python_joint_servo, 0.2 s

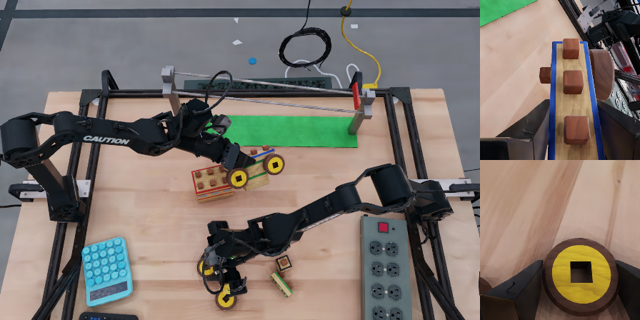R joints 14 132 84 2 -2 -1, -146 96 16, -21 68 -71, 96 29 -1, 51. L joints 19 97 54 12 22 -45, 89 -5 151, -10 -88 -47, -57 -34 75, 31. Camera -304 2 1023, 41 1 -91, 0 -100 -1
right.servo_j([0.236, 2.296, 1.474, 0.033, -0.039, -0.025])
right.gripper.move(0.051)
left.servo_j([0.333, 1.695, 0.948, 0.208, 0.387, -0.792])
left.gripper.move(0.031)

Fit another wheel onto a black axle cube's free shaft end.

right.servo_j([0.235, 2.257, 1.495, -0.029, -0.039, -0.026])
right.gripper.move(0.011)
left.servo_j([0.337, 1.698, 0.941, 0.218, 0.390, -0.788])
left.gripper.move(0.000)
